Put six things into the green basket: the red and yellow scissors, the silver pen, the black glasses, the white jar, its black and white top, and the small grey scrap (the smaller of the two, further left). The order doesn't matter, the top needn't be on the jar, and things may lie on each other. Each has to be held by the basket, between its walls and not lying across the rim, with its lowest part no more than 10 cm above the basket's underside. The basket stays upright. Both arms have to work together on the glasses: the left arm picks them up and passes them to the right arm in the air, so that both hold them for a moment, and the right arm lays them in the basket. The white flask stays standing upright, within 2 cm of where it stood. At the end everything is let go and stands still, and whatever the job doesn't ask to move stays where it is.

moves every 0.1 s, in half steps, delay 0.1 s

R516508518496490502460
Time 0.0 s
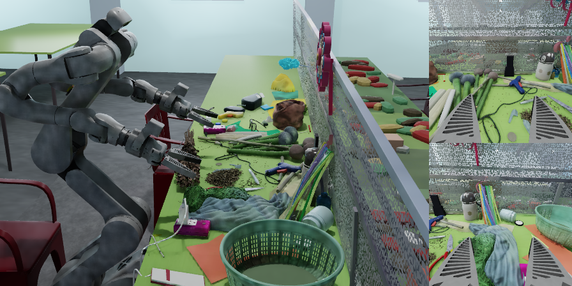C520 R488659627592538488488497401119e331609664 L502658756592536488487499401119e340607760

R534518539490480505460
R559528566483464508460
R576536587479454510460
R584536594477448510467
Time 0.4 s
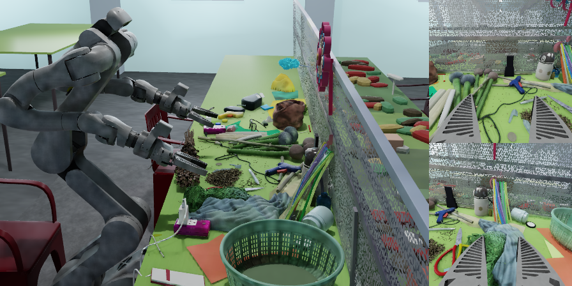C520 R497665640590543504510487401045e339621651 L502658756592536488487499401119e340607760

R587534599475446511490
R589532603471444513500
R589528599469444513500
R590522593467444514500
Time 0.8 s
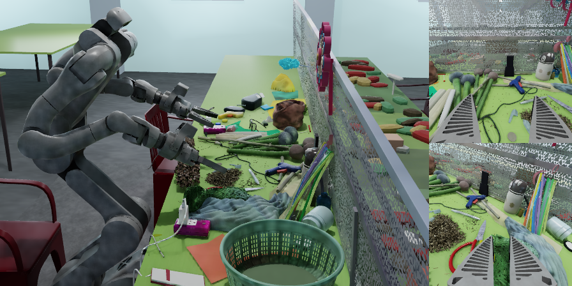C520 R513675665575557532553475419033e372641623 L502658756592536488487499401119e340607760

R590520589467442516500
R589512581466442518500
R592506575464442518500e776444426
R591500577460442518500e784412464
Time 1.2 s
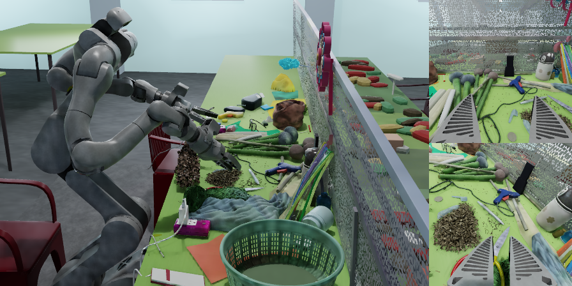C520 R522681682554571544580472447033e410643609 L502658756592536488487499401119e340607760

R593496581454440521500e790384503
R589500585444442524500e791360552
R590502587434442523500e784338603
R582518586428446520500e753332648
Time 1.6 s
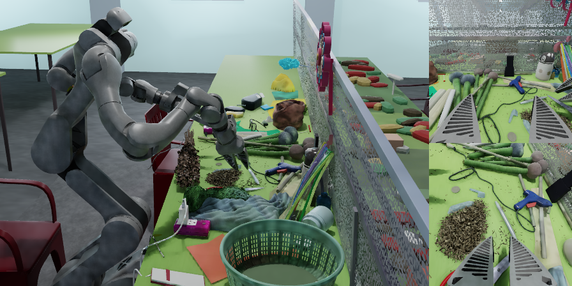C520 R529690701524590537597481485033e453626618 L502658756592536488487499401119e340607760

R579528580423448514500e707334689
R571516563436458505500e640364678
R558504550454470499500e578402651
R532488537481486496500
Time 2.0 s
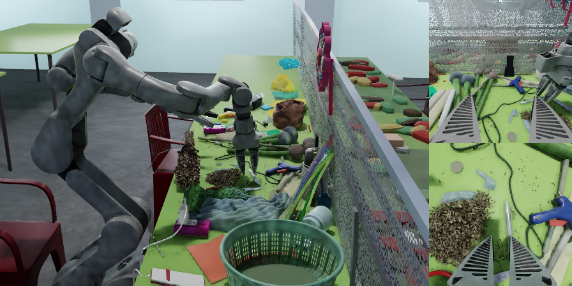C520 R538696710513599507598486515033e476609638 L502658756592536488487499401119e340607760

R510490519496494498500
hold
hold
hold
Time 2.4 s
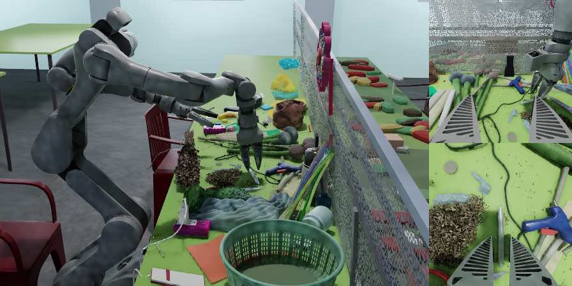C520 R539695712513599506598486516033e478605644 L502658756592536488487499401119e340607760

R496502500
hold
hold
hold
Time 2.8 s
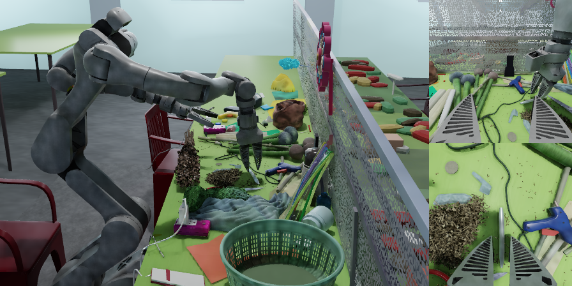C520 R539695712513599506598486516033e478605644 L502658756592536488487499401119e340607760

hold
R502504500
R502508498
R502510498
R502512498
R502514498e505486493
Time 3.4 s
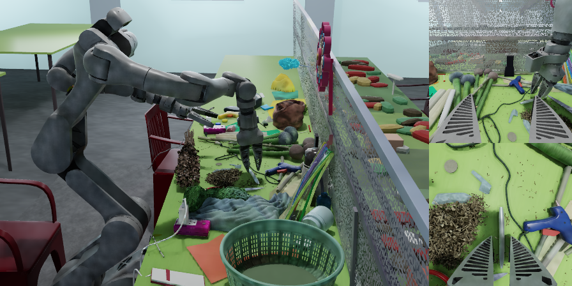C520 R539696711513599506598487516033e478605644 L502658756592536488487499401119e340607760

R502512500500498498500e507482493
R514500499
R508504501
R504508500
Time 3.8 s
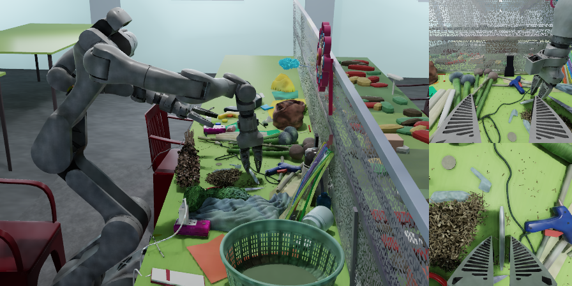C520 R540698711513599506597486517033e479604644 L502658756592536488487499401119e340607760

R502512500
R500512500
R500510500e502494498
R502510500e504492498
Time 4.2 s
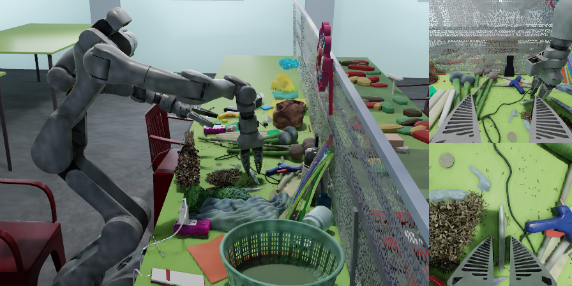C520 R539701711512599506598487517033e478604644 L502658756592536488487499401119e340607760

R508504501
R504502502
R500506502
R500510500
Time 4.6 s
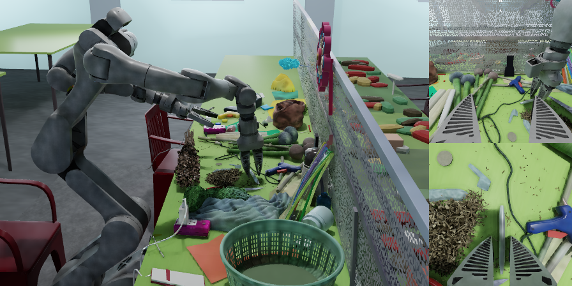C520 R540701711513599506597486517033e479604644 L502658756592536488487499401119e340607760

R500510500
R500510500
R500512500
R500510500
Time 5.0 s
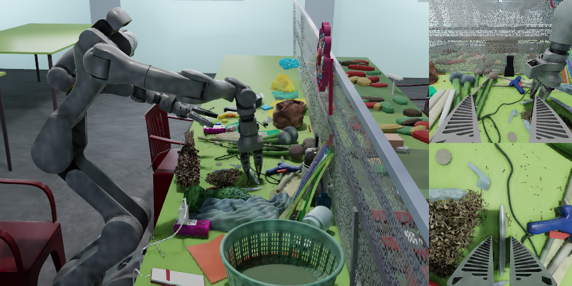C520 R540703711513599506598486517033e478604644 L502658756592536488487499401119e340607760

R500500500
hold
hold
hold
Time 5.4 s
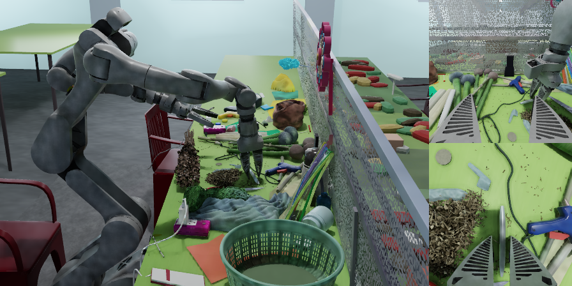C520 R540702711513599506597486518033e478604645 L502658756592536488487499401119e340607760

R500502500500500500467
R500500500
R500500500500500500518
R500500500500500500523
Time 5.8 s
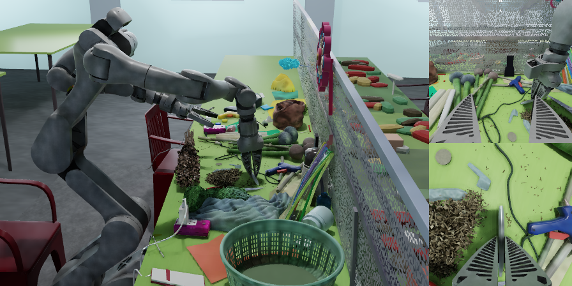C520 R540702711513599506597486518013e479604644 L502658756592536488487499401119e340607760

R500500500500500500520
hold
hold
hold
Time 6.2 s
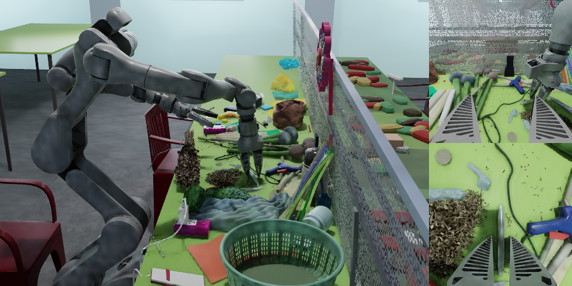C520 R540702711513599506597486518032e479604644 L502658756592536488487499401119e340607760

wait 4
R500484500
R502468500
R504460500
R506460499
R506474501
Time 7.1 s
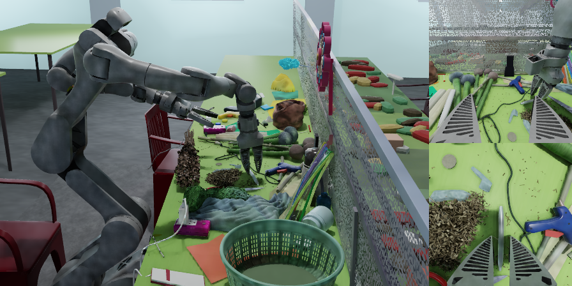C520 R540697711513599505597486518032e480601644 L502658756592536488487499401119e340607760

R504488502
R502496502
R502496502
R502496502
R502496502
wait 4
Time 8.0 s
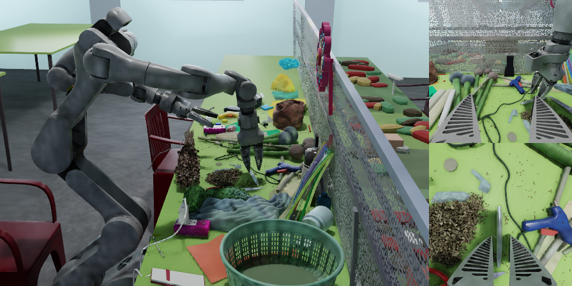C520 R540695711513599506597486518032e480600643 L502658756592536488487499401119e340607760

R500504500
R500508498
R500512498
R500510498
R498512498500502500500
R498514500
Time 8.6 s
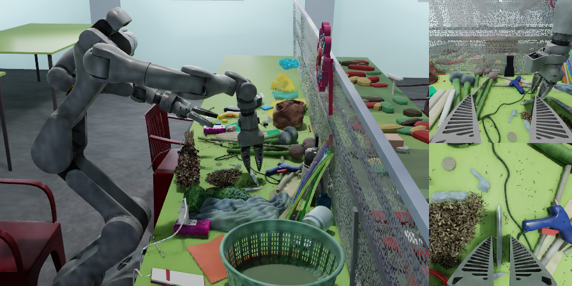C520 R540697711513599506598486517032e480601643 L502658756592536488487499401119e340607760

R498516500
R500510500
R500510500e502496498
R500512500
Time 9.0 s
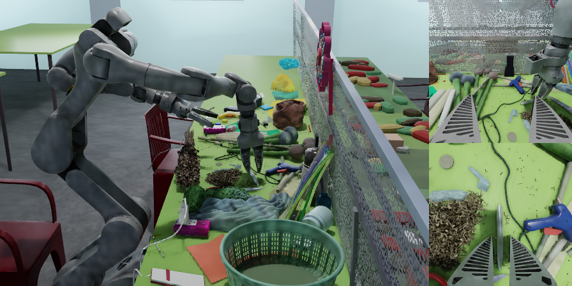C520 R540699711513599506598486516032e479602644 L502658756592536488487499401119e340607760

R500508500
R498510500
R498514500
R498514500
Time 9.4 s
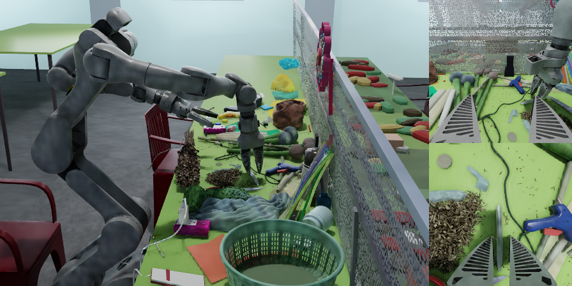C520 R541699711514599506598486516032e479602644 L502658756592536488487499401119e340607760

R496514500
R496516498
R498514498
R498514498
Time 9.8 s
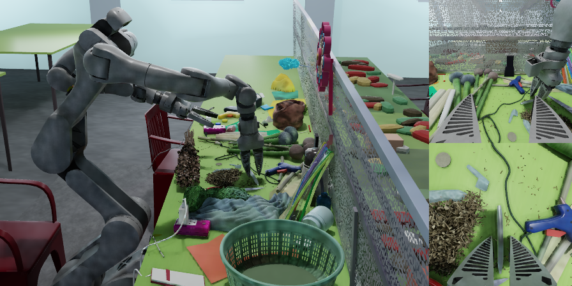C520 R540701711513599506598486515032e479603644 L502658756592536488487499401119e340607760

R498516500
R498514498
R500514498
R500516498
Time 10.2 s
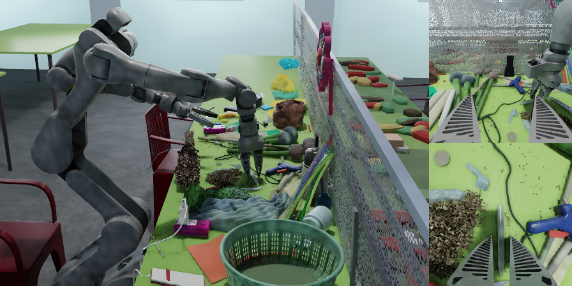C520 R540703711513599506598486515032e479603645 L502658756592536488487499401119e340607760

R500514498
R500500500500500500500
hold
R500500500
hold
R498498500500500500467
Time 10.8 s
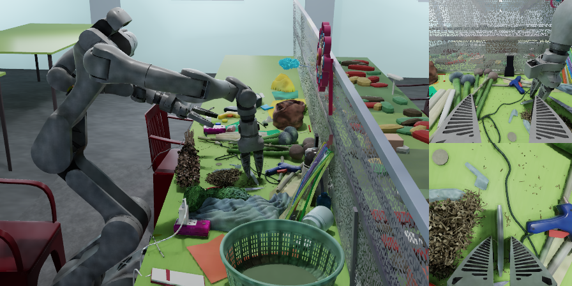C520 R540703711513599506598486515034e479603645 L502658756592536488487499401119e340607760

R498498500500500500467
R500498500500500500486
R500500500500500500490
R500500500500500500490
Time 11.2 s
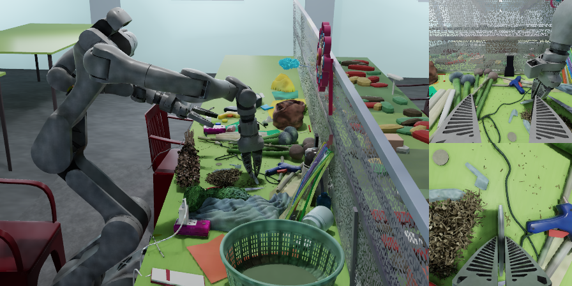C520 R540702711513599506598486515011e479601644 L502658756592536488487499401119e340607760

R500500500500500500490
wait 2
R500472496500502500490
R499444490498506498490
R502412460496512496490
R501396434496518496490
R503404399495520494490
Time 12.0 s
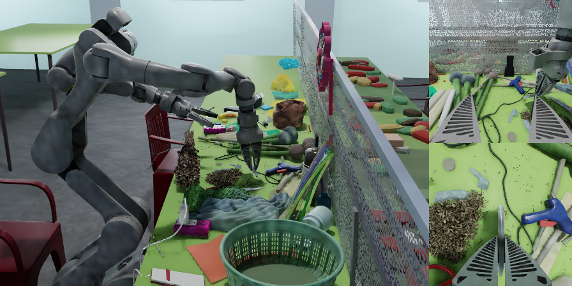C520 R539688705514599503599485508011e480596638 L502658756592536488487499401119e340607760

R503420379495520494490
R500440363495520494490
R501452359495520494490
R499464353495520494490
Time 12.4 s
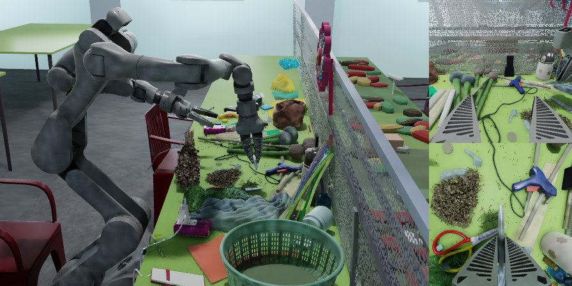C520 R539675680518598498598482495011e478587620 L502658756592536488487499401119e340607760

R498472351495518494490e455464400
R496480350495518494490e447468403
R502478351497518492490
R499482353497518494490
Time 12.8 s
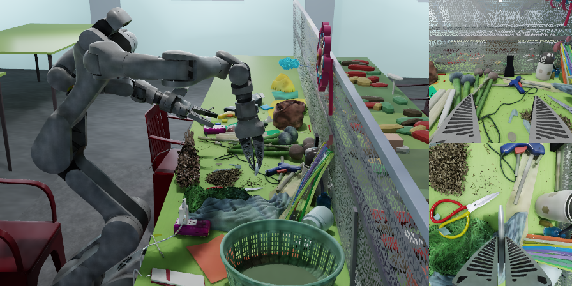C520 R538670652521598493596478483011e469581602 L502658756592536488487499401119e340607760

R496482352497516494490
R497480354497516494490
R497480354497516494490
R497482356497516492490
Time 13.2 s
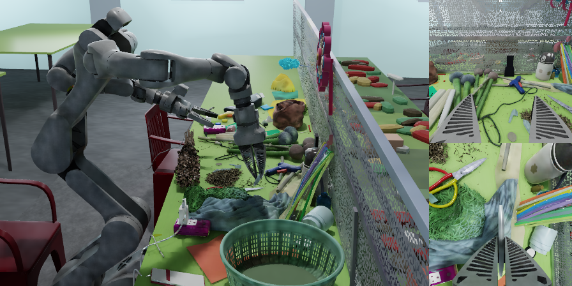C520 R538666623523597488593474473011e455579588 L502658756592536488487499401119e340607760

R497482356497516492490
R493482356497516494490
R495480356497518494490
R495482356499518492490
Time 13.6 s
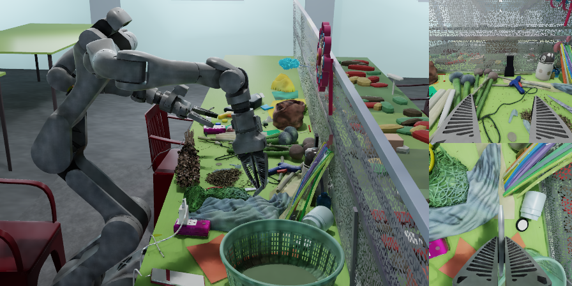C520 R537663595526595484588469463011e441578580 L502658756592536488487499401119e340607760

R495484356499516492490
R493494354497516494490
R493502354497516494490
R495528360497516492490
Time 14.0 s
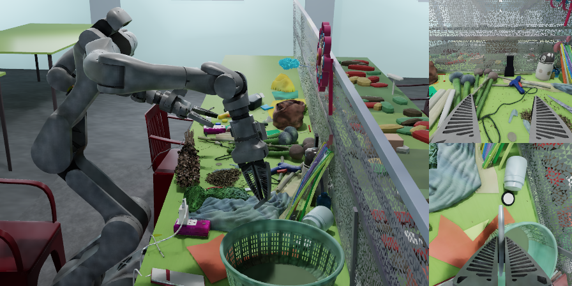C520 R537660567529593480581465453011e431580577 L502658756592536488487499401119e340607760

R500552363497516492490
R501590391500514496490
R505612411500512496490
R506626447500506498490
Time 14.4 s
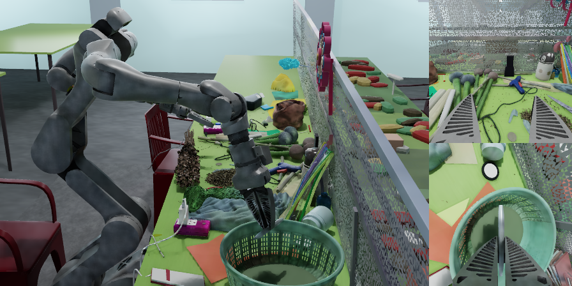C520 R538674543532591475573459445011e430584577 L502658756592536488487499401119e340607760

R509628469500504500490
R507602489
R504574498e517536512
R504554502e511530509
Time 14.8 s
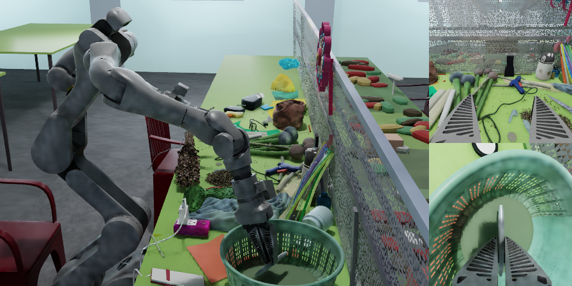C520 R541692539533591475571459443011e434590579 L502658756592536488487499401119e340607760

R496556498
R496532500498498502520
R500512504500498500520
R500504502500498500518
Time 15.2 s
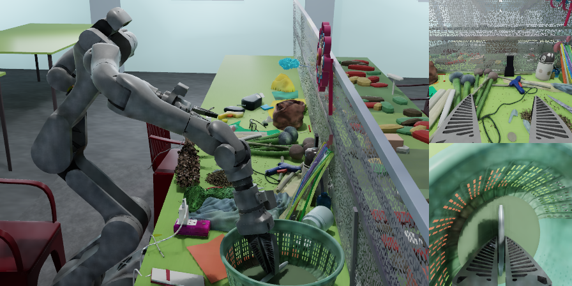C520 R541698539532591474572459444027e436594580 L502658756592536488487499401119e340607760

R498504502
R498504502
R498504502
R498504500
hold
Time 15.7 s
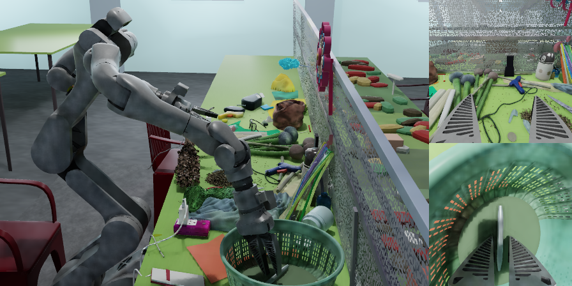C520 R541698539532591475572459444030e436594580 L502658756592536488487499401119e340607760

hold
hold
R494478503500502500500
R489452507502502500500
R482412516504504498500
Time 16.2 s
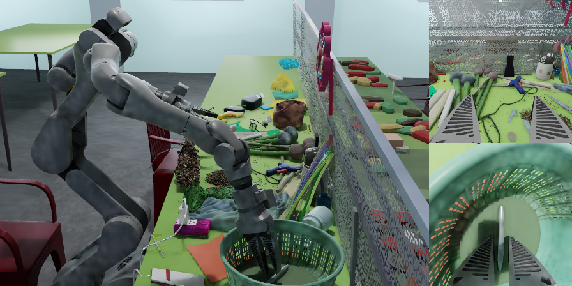C520 R539695540532592475572460444030e433592579 L502658756592536488487499401119e340607760

R476384525506506497500
R475378547510510495500
R479380565511510493500
R479402591513510493516
